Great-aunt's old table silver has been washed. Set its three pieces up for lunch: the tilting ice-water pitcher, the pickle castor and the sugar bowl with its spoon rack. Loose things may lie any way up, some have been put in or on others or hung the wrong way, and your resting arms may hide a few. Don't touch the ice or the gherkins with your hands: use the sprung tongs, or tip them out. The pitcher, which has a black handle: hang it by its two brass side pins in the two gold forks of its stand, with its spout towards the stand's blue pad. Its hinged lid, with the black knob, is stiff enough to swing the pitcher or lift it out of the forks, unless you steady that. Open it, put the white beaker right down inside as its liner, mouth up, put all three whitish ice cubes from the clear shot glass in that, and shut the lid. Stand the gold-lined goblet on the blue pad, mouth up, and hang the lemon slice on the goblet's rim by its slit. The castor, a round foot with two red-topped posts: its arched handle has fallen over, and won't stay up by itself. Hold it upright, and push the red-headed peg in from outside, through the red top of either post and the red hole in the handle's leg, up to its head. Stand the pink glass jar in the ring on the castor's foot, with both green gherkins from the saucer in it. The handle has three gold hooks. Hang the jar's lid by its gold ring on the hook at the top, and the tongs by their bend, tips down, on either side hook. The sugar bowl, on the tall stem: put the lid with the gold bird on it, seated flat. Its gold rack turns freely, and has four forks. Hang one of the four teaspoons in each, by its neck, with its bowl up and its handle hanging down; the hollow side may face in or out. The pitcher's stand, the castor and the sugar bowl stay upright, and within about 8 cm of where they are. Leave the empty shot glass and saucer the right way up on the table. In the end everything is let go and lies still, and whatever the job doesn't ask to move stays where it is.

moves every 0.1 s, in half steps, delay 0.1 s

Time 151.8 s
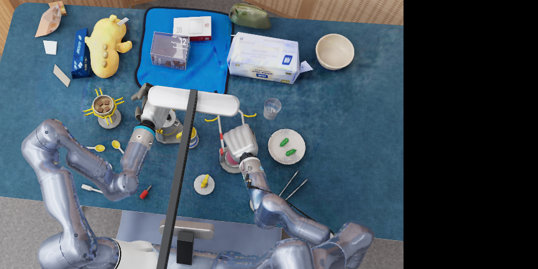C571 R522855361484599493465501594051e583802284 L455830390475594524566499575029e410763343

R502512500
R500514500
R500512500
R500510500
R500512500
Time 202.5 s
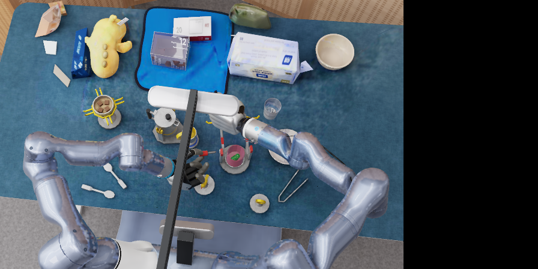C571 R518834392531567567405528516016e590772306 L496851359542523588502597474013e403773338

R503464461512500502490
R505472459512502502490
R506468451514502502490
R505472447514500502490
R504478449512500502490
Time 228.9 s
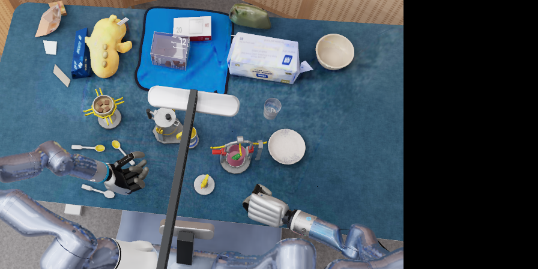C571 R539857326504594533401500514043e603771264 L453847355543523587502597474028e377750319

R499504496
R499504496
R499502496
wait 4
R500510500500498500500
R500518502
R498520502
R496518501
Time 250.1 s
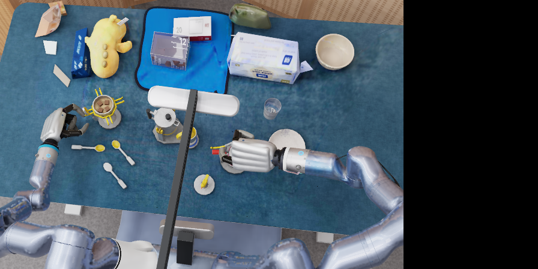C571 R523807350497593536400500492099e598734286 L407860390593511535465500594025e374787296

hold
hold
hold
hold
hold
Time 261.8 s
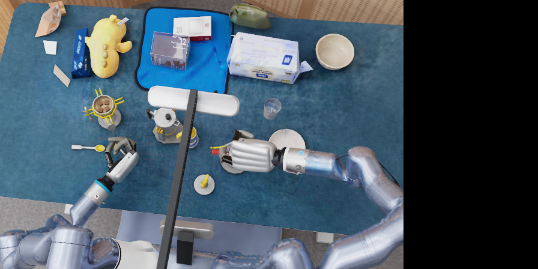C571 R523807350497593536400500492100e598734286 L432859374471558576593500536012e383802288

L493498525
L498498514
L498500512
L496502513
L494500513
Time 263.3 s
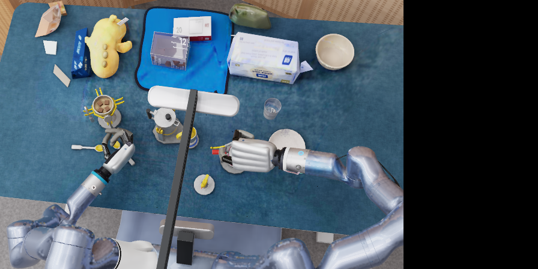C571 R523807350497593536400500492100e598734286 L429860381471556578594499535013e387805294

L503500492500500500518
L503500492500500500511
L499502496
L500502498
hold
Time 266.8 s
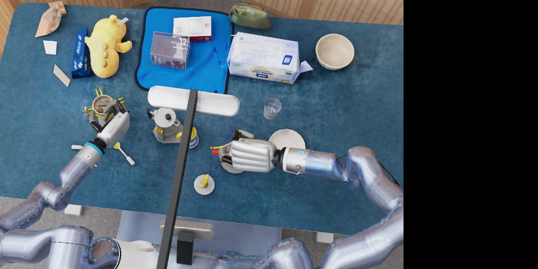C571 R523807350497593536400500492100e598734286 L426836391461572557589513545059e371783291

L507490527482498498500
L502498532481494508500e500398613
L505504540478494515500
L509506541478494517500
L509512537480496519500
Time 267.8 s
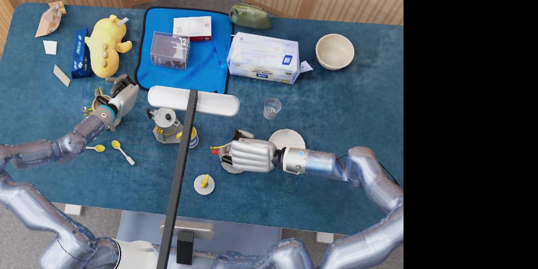C571 R523807350497593536400500492100e598734286 L428839406443575534581543541060e383755326

L494520499
L492518499
L494516499
L503508490e502502502
L510502483e505494505
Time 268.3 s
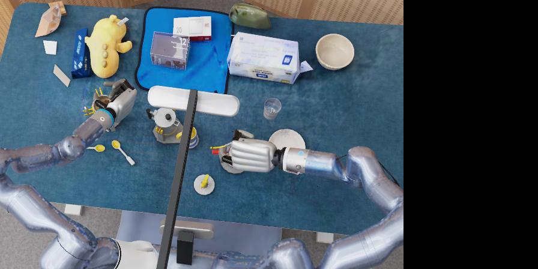C571 R523807350497593536400500492100e598734286 L427844404443575533580543541060e382759325

L517498478
L519498475
L519498471
L514498470
L508500467
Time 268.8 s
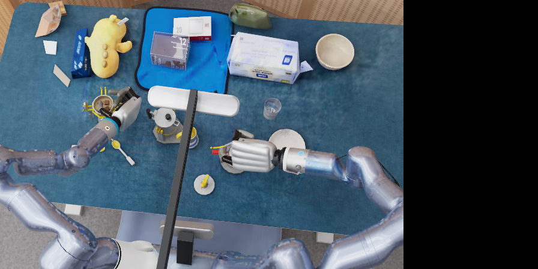C571 R523807350497593536400500492100e598734286 L431844398443575534581543541060e383758326

L504500467
L500500466
L498498466
L492500467
L486500470
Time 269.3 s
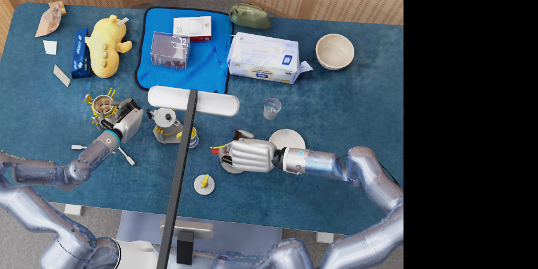C571 R523807350497593536400500492100e598734286 L431844389443575534581543540060e381759324

L482500470
L480498470
L478498472e486492482
L477500475e485492480
L471500479
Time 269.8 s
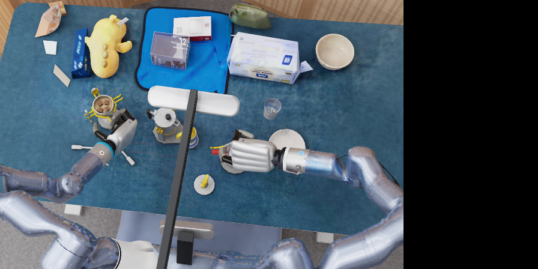C571 R523807350497593536400500492100e598734286 L427844381443575534581543541060e377758319

L469500482
L468498486
L468498488
L465498496
L464498501
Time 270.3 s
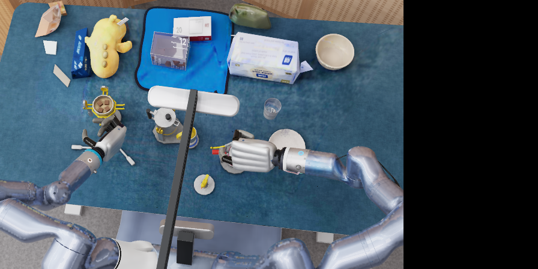C571 R523807350497593536400500492100e598734286 L419844376443575533581543541060e372756311

L464496505
L465496508
L466498514
L468498516
L474496517
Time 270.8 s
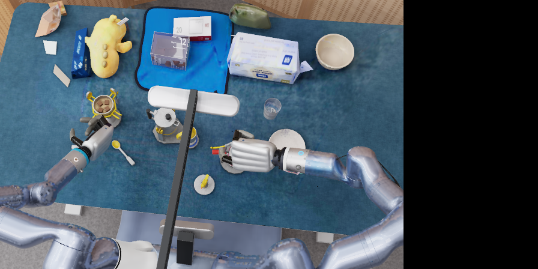C571 R523807350497593536400500492100e598734286 L410844378443575533581543541060e369754305

L476496519
L486496514
L487498512e502494504
L490498513e503494506
L490496513
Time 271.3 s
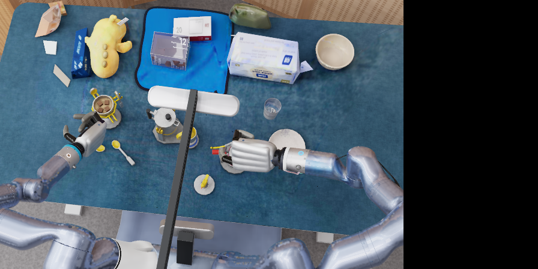C571 R523807350497593536400500492100e598734286 L406844380443575533581543541060e368753303

L494496513
L492496515
L492498513
L496498502
L503498494
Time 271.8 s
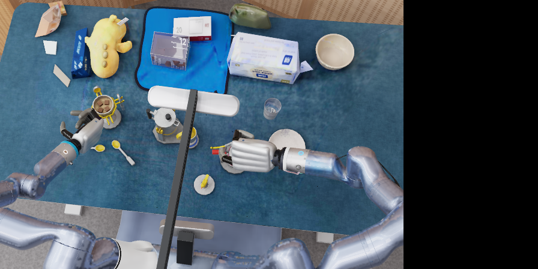C571 R523807350497593536400500492100e598734286 L404844383443575533580543541060e368753303

L503498496
hold
hold
hold
L513480494
L528460484
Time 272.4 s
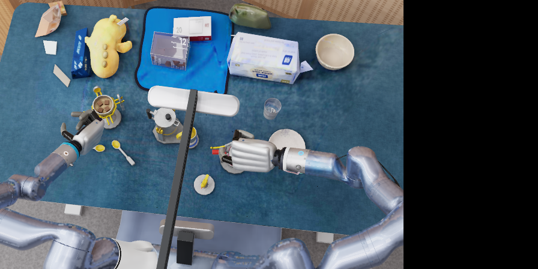C571 R523807350497593536400500492100e598734286 L405843381443575534580543541060e368753302

L520468483498486488500
L494488487497472478500
L477508491497468476500
L475516495497470476500
L475522497499470478500
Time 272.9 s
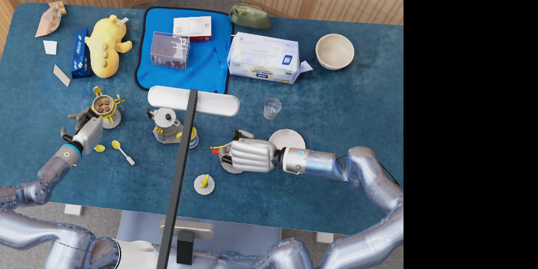C571 R523807350497593536400500492100e598734286 L405840378448583523577534554060e368751302

L476524499501468478500
L481530496501468478491
L481530496501468480491
L485534494499468478484e502546502
L485536496501466480487e504548503
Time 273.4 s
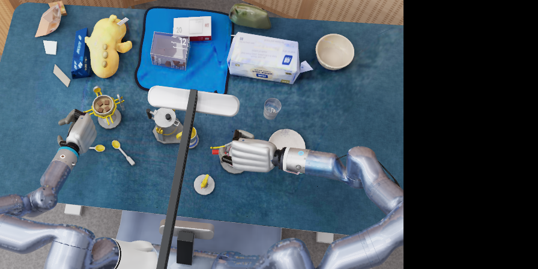C571 R523807350497593536400500492101e598734286 L399847377461591510565520574055e367762299

L489536493502468482484
L493536493499468480489
L491530493501468478495
L495526495501468478500
L497520494501468478500
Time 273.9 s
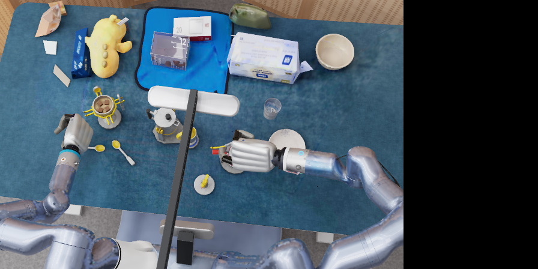C571 R523807350497593536400500492101e598734286 L397856375477597501544510589033e369773298

L499516496501468476500
L501512496501470476500
L503508496501470476500
L505510495501470476500
L509512495501472476500
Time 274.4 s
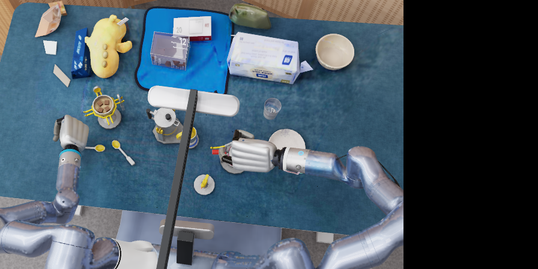C571 R523807350497593536400500492101e598734286 L397859373498600498519502598033e371781296

L508514497502480482500
L504514499501488490500
L502512500501490494500e507512505
L504512501501492494500
L504514501
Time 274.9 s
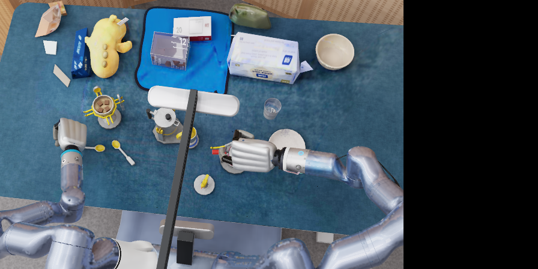C571 R523807350497593536400500492101e598734286 L398863372510599499505500600033e373786295

L504512499
L504506499
hold
hold
hold
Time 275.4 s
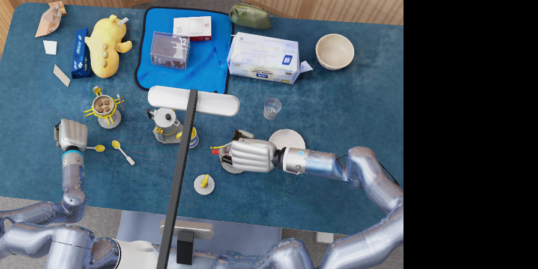C571 R523807350497593536400500492101e598734286 L398864372511599500504500600033e374788296

L504510499500498498500
L506518499
L506520499
L504518499
L504518499
L504516499
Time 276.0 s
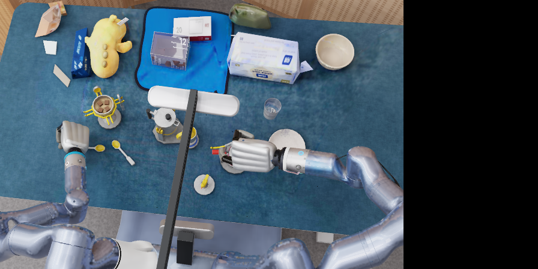C571 R523807350497593536400500492101e598734286 L399868372512599500503500600033e375790295

L502512500
L502510502
L502512500
L504512499
L502510502500500500484
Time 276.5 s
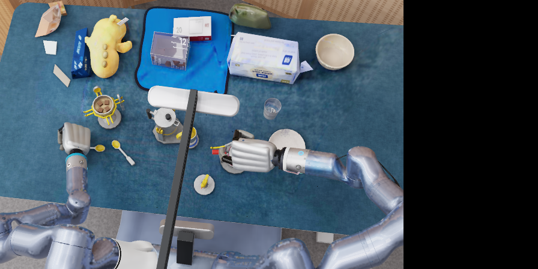C571 R523807350497593536400500492101e598734286 L399872372512599500503500600033e377792295

L500508502500500500484
L500504502500500500480
L502500502500502500487
L502500502500502500492
L502500500500500500492
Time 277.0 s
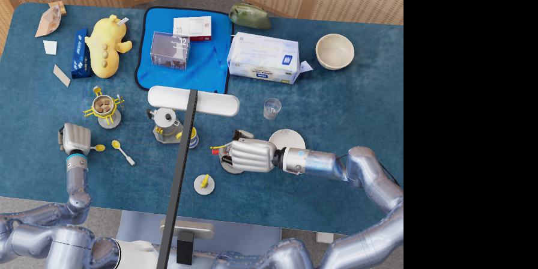C571 R523807350497593536400500492101e598734286 L399873372511599499503500600012e377793295

L502500500500500500492
hold
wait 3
L500480500501500496492
L500460500503500494492
L492458499510498483492
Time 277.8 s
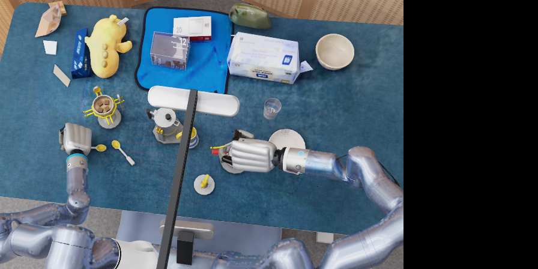C571 R523807350497593536400500492101e598734286 L400871372513599500504500600012e376792294

L492468497517496472492
L487478496516496470492
L492482499516498468492
L488488503514498468492
L489490505510496468492
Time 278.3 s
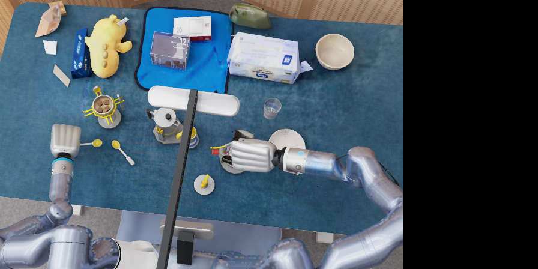C571 R523807350497593536400500492101e598734286 L400864372541590513498486599012e372787283

L489490511506496467492e494488483
L488492516506496467492
L486494518504494467492
L490496517502494468492
L492494519500494466492
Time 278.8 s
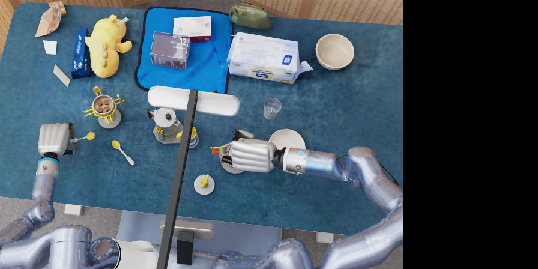C571 R523807350497593536400500492101e598734286 L398863375568571520488484598012e371785278

L490494519500494466492
L491494521500494468492
L493494521502494469492
L496494519502494468492
L496494517502492469492
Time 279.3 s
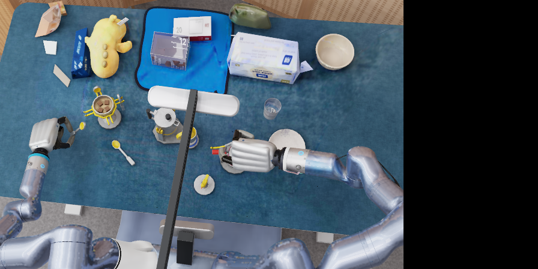C571 R523807350497593536400500492101e598734286 L397861380586543526475491597012e370784281

L496492519502488469492
L501492520502486468492
L502496512502492482492
L503496508502494488492
L503494510502492484492
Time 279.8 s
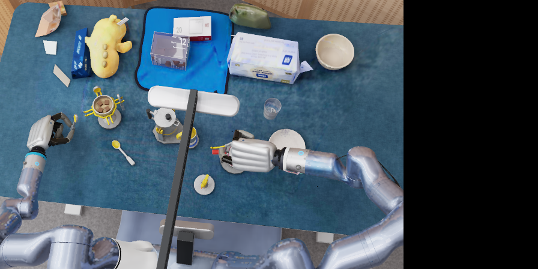C571 R523807350497593536400500492101e598734286 L397860383591521535465497594012e371786285

L503494512502492482492
L505494511500494488492
L509498509
L511496509
L507496505
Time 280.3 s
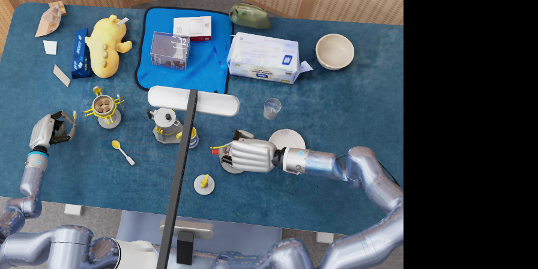C571 R523807350497593536400500492101e598734286 L399860385591512539461501592012e372788286

L501496504
L498496502
L498496502
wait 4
L513500506
L526500511
L532500512
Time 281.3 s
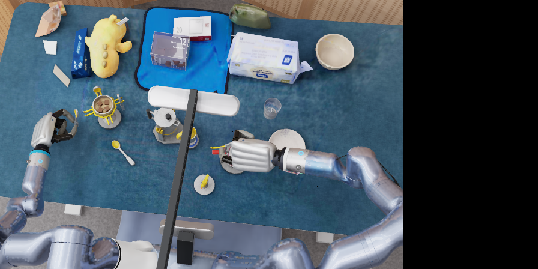C571 R523807350497593536400500492101e598734286 L401859387591512539461500592012e373789286

L528500513
L517500508
L515502506
L515502506
L517500506
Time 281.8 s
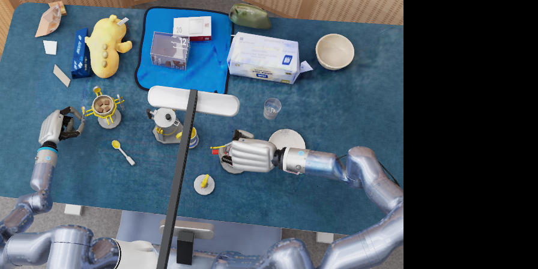C571 R523807350497593536400500492101e598734286 L406859389591512539461500592012e374791286

L511506505
L506512503
L504512501
L504508499500502500514
L502504500500502500509
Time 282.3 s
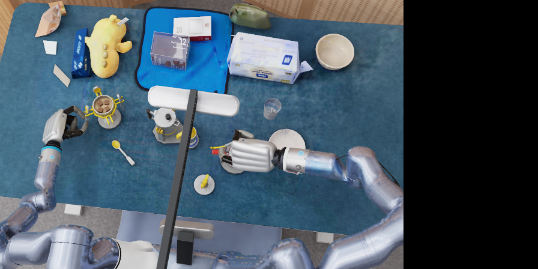C571 R523807350497593536400500492101e598734286 L407860390591511539461500592012e375793287

L502504498500502500505
hold
hold
hold
L498498498500500500518
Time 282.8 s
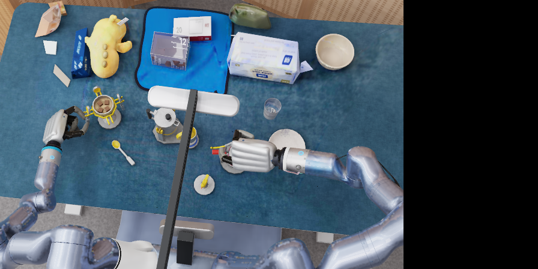C571 R523807350497593536400500492101e598734286 L408861390592511538461500592013e375793288

L494496497500500500518
L496496499500500500511
hold
hold
hold
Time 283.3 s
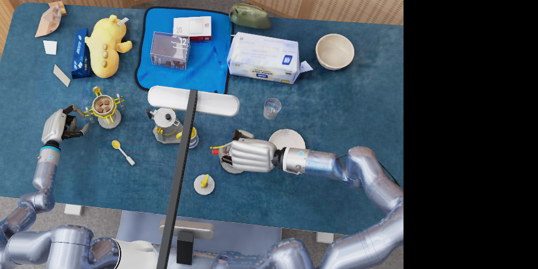C571 R523807350497593536400500492101e598734286 L407860390592511538461500592025e375792288

hold
hold
hold
hold
hold
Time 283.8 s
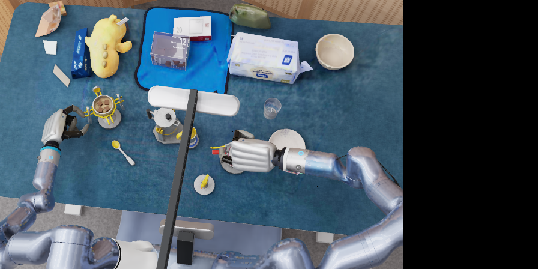C571 R523807350497593536400500492101e598734286 L407860389592511538461500592025e375792288

hold
hold
hold
hold
hold
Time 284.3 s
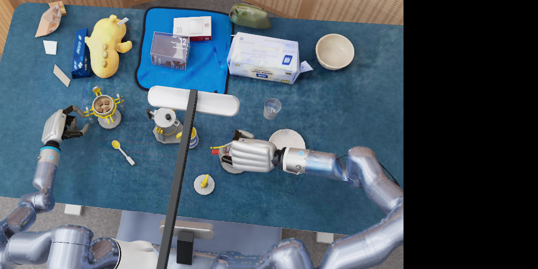C571 R523807350497593536400500492101e598734286 L407860389592511538461500592025e375792288

hold
hold
hold
hold
hold
